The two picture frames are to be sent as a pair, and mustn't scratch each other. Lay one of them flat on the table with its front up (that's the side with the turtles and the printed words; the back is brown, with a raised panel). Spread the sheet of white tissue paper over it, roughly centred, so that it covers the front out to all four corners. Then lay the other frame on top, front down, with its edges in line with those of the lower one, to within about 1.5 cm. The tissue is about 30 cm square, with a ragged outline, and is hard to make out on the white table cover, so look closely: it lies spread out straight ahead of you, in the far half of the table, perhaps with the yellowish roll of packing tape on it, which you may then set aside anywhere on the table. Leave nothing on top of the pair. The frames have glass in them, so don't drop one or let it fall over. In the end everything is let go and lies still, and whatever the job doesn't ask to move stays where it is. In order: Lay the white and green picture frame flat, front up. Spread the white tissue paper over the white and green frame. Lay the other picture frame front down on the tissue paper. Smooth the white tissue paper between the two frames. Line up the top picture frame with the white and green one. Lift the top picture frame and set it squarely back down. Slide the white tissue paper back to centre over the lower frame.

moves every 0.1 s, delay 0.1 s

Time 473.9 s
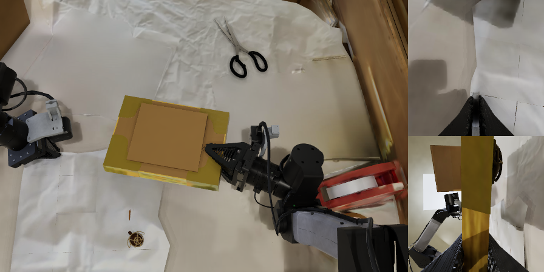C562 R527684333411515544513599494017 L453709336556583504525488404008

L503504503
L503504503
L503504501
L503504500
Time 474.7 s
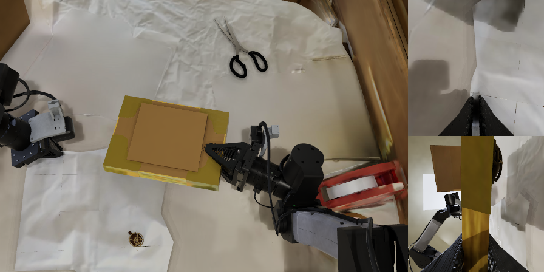C562 R527684333411515544513599494017 L454710337556583506525490404008

hold
hold
hold
hold
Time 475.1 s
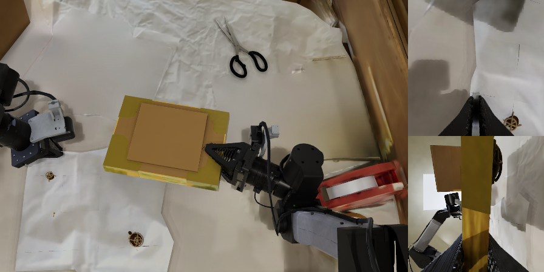C562 R527684333411515544513599494017 L454710337556583506525490404008

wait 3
L500500499499501500533
L500500499499501500533
L500500500500500500523
hold
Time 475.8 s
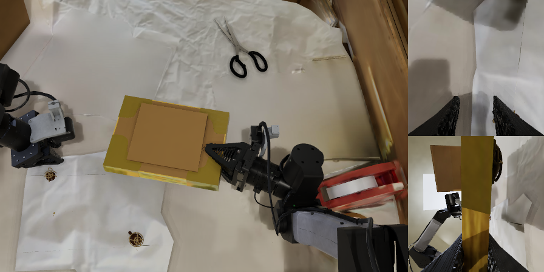C562 R527684333411515544513599494017 L454711337556583506526489404039

L500498501
L500498501
L500498500
L500498499500500500500
L500493497498500500500
L499487494
L499473493497499500500
R500500501 L498458494496498501500
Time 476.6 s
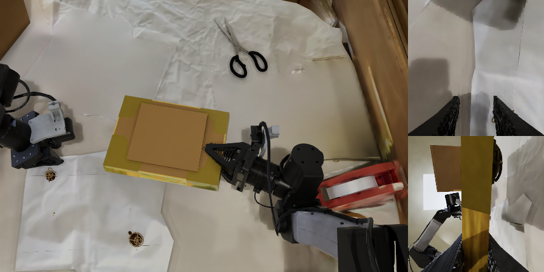C562 R527684333411515544513599494017 L454711336555583504526488404040

R497500499500500499490 L496444496499494501500
R494501497 L493437495501490501500
R494501497 L493450491500490501500
R487500492501500498490 L489456489500485502500
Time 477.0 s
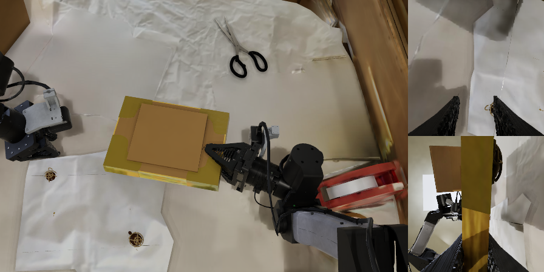C562 R527684333411515544513599493017 L453699336555584507530488405040

R479501486501498497490 L484463487499480503500
R470500478501497496490 L480465482499476503500
R467499473502496495490 L478467478498474503500
R476499478503498496490 L481476482498479502500
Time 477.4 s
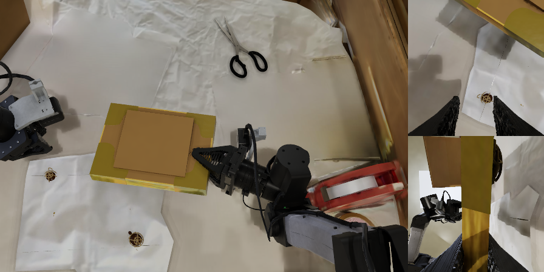C562 R519684329410517540516598493017 L451689333551585516544490411040

R477502478502499496490 L480479483498478503500
R476504477502499495490 L477481481497476503500
R479503480503499496490 L479483483498479503500
R476499477504497497490 L478478483499478503500
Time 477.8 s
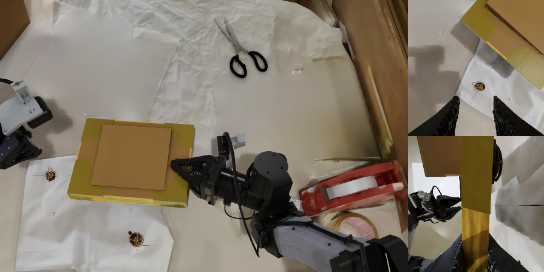C562 R510685322408521534520598494017 L447684328545586524560490421040

R475498477505498497490 L477478481499477503500
R479498480505498497490 L478482482498480503500
R476495478506497498490 L476480480498478503500
R475493479507497499490 L475480478498475503500
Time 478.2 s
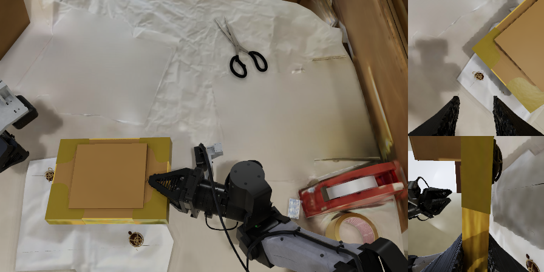C562 R501686314407524528524597495017 L443678323538587530573492433040

R481492486507499499490 L478484481499479503500
R481494487507497500490 L477481479499477503500
R483496492507498501490 L475480478499475504500
R485501496507499501490 L472477475498472504500
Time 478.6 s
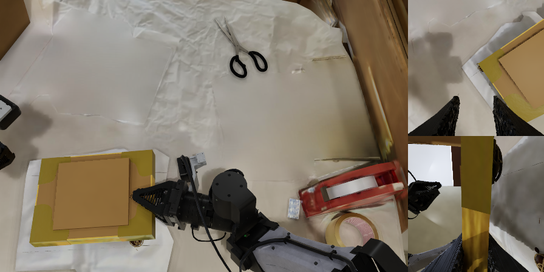C562 R494688308406527523527596497017 L438673319530588536585493448040

R487504497508499502490 L472474473499471505500
R492495501509500504490 L478478480500478504500
R494490503510500505490 L479476483502479504500
R496488502509500505490 L481476485503481503500
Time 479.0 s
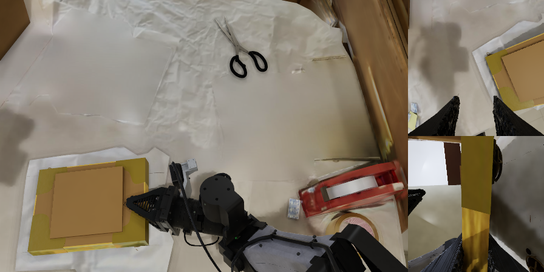C562 R492693306407531522530595495017 L432669312518591539595495468040

R497492501508499504490 L482475485503482503500
R497493500507500503490 L486476488504486503500
R497492500507500503490 L488478490504488503500
R498490500508499503490 L490480491504490503500
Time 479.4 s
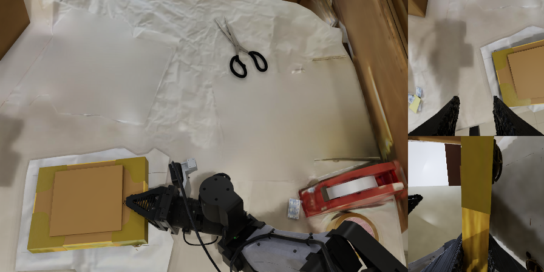C562 R492694307407530522530595496017 L429665309511591540598497482040

R497490500508499503490 L490480491504490503500
R497490499508499503490 L490479492505491503500
R497490500507499504490 L490480492505492502500
R498490500507500503490 L492479494506493502500
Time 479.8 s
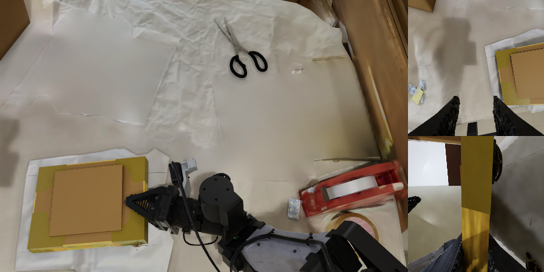C562 R491694307407530522530595497017 L427663307506591540599498488040

R499492500505500503490 L493478495507495502500
R500496499503500501490 L494480496507496502500
L494483496506497501500
R501501499 L494485497505497501500
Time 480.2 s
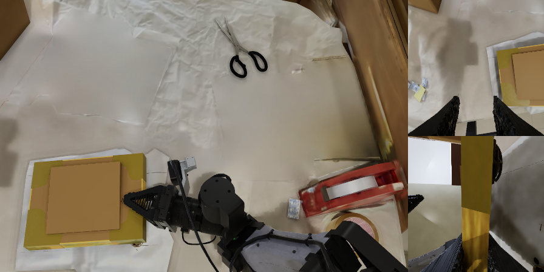C562 R491691307406526523527596502017 L427661307505591542600499491040

L495486497505497501500
L495486497505497501500
L495486498505497501500
L495487498504498501500
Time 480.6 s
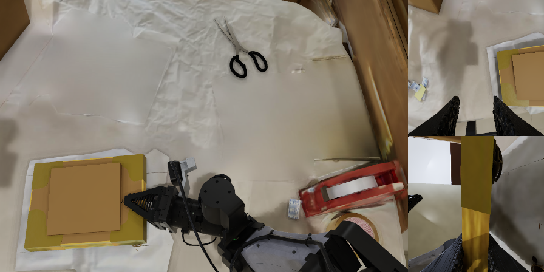C562 R491692307406526523528596503017 L427660306505590543600499492040

L496492499503498501500
L497498499
hold
hold
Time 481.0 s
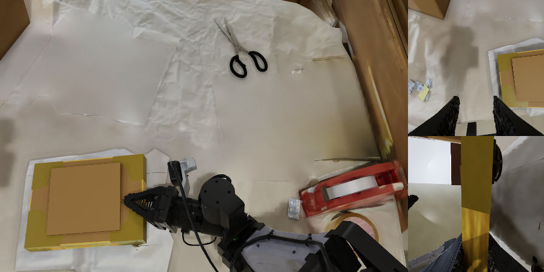C562 R491692307406526523528596502017 L426657306503589546600500494040

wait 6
R501499500500500501490
hold
R501502501501499502490
R501503503
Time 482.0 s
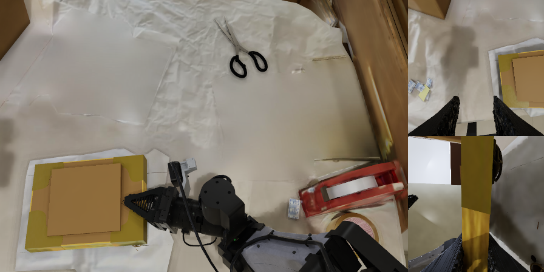C562 R491692306406527523528596502017 L426657306503589546600500494040

R501506504
R500511503
R501513503
R502513502
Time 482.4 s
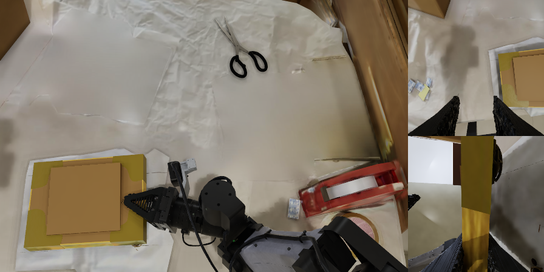C562 R491692307406525523526596504017 L426658306503589546600500494040

R502512502499499500490
R501511501
R501510500
R501510500498499499490
